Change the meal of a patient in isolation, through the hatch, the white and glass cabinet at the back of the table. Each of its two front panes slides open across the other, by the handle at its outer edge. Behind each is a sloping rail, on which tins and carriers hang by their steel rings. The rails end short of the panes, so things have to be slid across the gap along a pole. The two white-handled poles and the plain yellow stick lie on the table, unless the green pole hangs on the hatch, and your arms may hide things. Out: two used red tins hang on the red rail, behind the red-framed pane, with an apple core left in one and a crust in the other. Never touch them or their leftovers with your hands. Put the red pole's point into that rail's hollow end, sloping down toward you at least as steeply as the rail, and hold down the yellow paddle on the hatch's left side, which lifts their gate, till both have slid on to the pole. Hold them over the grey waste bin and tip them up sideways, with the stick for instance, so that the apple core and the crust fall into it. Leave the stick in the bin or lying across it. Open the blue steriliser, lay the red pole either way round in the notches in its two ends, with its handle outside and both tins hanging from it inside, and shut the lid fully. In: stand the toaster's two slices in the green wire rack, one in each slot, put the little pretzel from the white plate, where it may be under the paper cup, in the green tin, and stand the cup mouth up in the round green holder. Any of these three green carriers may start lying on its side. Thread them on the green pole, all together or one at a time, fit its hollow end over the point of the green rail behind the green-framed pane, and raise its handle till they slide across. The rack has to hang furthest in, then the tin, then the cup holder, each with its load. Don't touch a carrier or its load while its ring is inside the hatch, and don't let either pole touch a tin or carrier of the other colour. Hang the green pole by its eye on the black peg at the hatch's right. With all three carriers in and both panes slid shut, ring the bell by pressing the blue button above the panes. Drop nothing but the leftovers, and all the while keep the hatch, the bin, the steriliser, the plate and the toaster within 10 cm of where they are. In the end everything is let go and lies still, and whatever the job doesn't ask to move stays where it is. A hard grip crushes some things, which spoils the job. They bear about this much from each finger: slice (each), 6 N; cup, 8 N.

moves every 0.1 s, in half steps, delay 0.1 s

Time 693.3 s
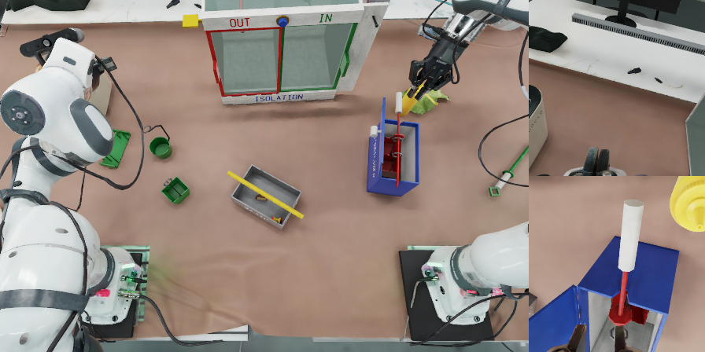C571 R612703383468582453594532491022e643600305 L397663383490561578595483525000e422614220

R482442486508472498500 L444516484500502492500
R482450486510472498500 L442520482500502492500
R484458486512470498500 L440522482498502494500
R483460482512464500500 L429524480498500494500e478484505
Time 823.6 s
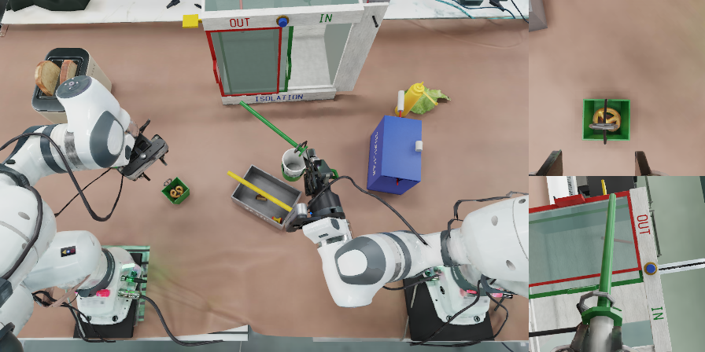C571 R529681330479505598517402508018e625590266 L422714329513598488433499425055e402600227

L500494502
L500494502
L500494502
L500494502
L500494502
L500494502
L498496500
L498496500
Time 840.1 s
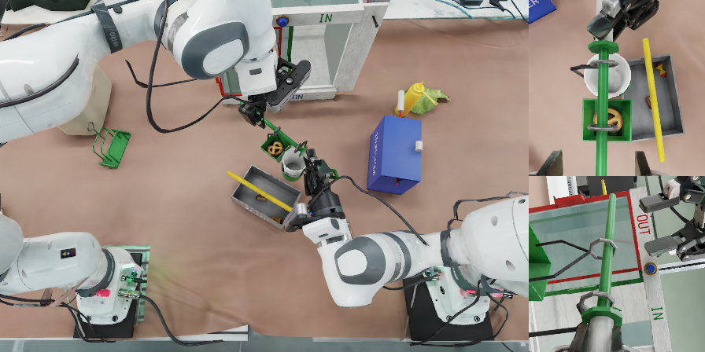C571 R529681330479505598517402508018e625590266 L502668347515598489439501421055e396594284

L392504505500494504500
L390504505502492504500
L420500500502496504500
L422494498502496502500
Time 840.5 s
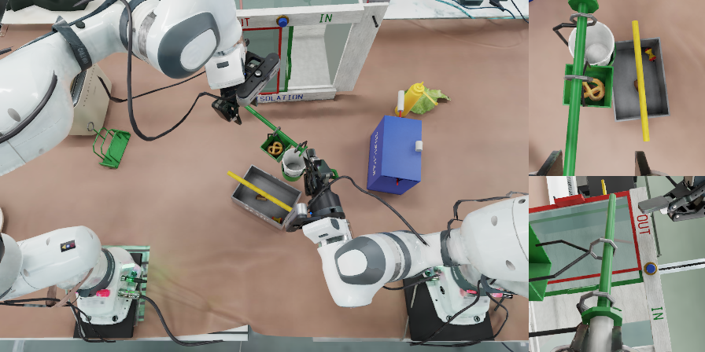C571 R529681330479505598517402508018e625590266 L487669350516598489442500418055e398592268

L422492496500496500500
L412492498498494498500
L432492496
L432492494498498498500e497502456
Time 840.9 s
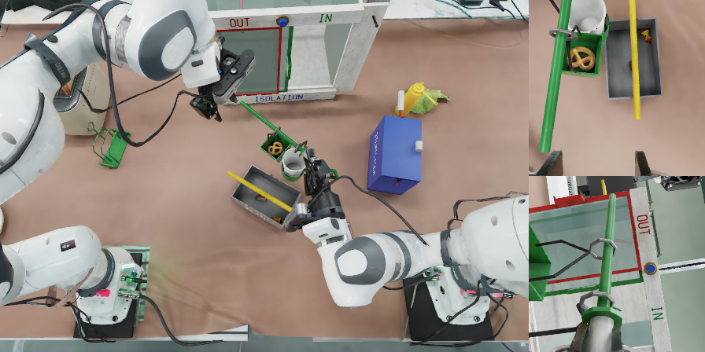C571 R529681330479505598517402508018e625590266 L475668352515598491446501416055e400592258

L430492492496498498500e493502460
L422494490496498498500
L442494488494498496500
L440496486494498496500
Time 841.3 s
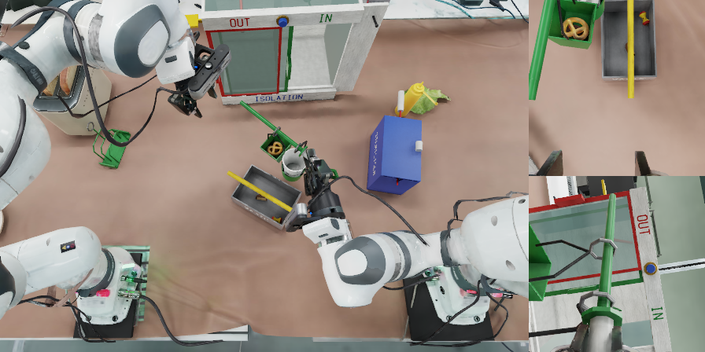C571 R529681330479505598517402508018e625590266 L465668354515599492449501414055e400592253

L436496486494498496500
L424496488494498496500
L444496486
L440496488496498496500
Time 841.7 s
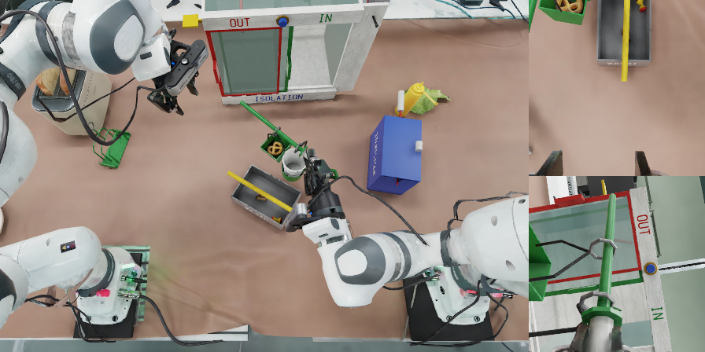C571 R529681330479505598517402508018e625590266 L452667356515599493453501412055e400593249

L436498490
L424498492496498496500
L442498490494498496500
L438500490494498496500e488500490
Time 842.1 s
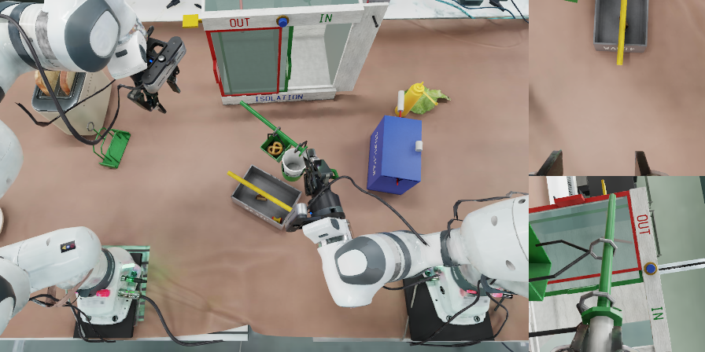C571 R529681330479505598517402508018e625590266 L442667357516598494455502411055e400593246

L434502492494498498500
L422502496494498498500
L440504492
L432506494494500500500
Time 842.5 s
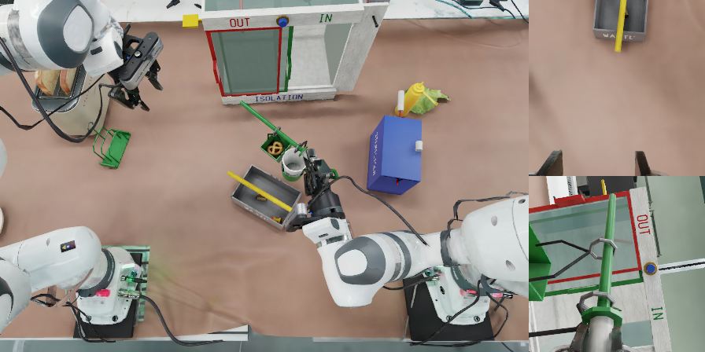C571 R529681330479505598517402508018e625590266 L430667359519598494460502409055e399593244

L424506494494498502500
L408508497494498504500
L426506494494500504500
L424510494494500504500
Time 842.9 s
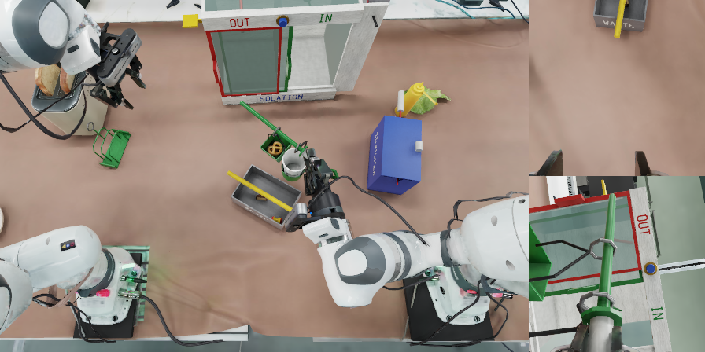C571 R529681330479505598517402508018e625590266 L420667360520598495463503407055e398593244

L422514496494500504500
L410516498494498504500
L430514496494500504500
L428518498494500504500
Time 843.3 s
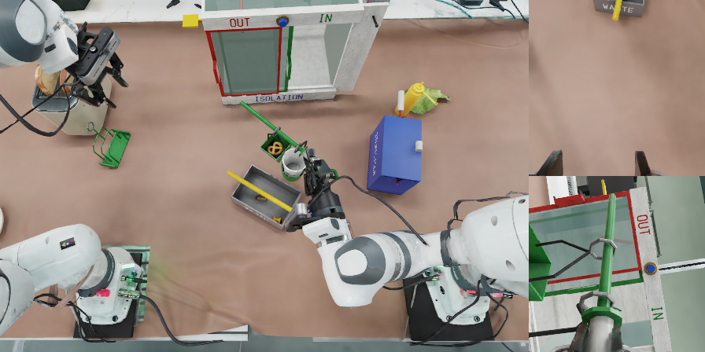C571 R529681330479505598517402508018e625590266 L408668361521598495467503406055e397593245

L424524500494500504500
L414530504496500504500e473490521
L432526504e475492521
L432534508494502502500
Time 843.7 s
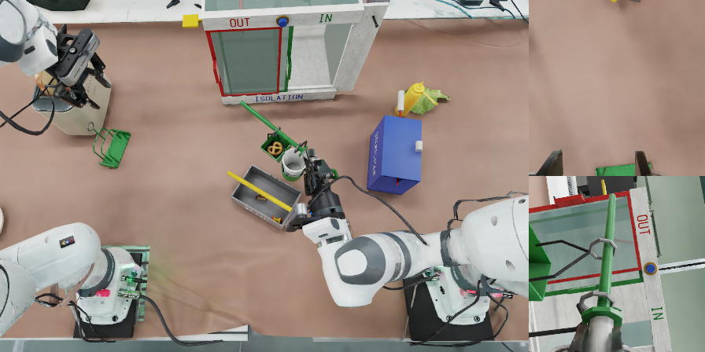C571 R529681330479505598517402508018e625590266 L397670362520598496470503405055e397593245

L434542510494502502500
L424550516494500502500
L440542514492502502500
L438550514492502502500
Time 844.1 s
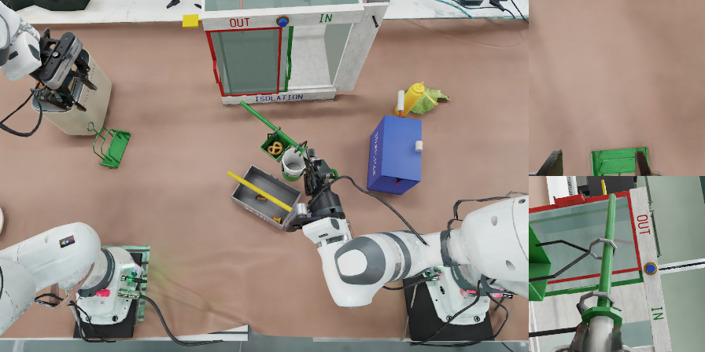C571 R529681330479505598517402508018e625590266 L387673362521598498474503404055e395592246

L436556516492502502500
L425566518492500502500
L444556512492502500500
L444564512492502500500
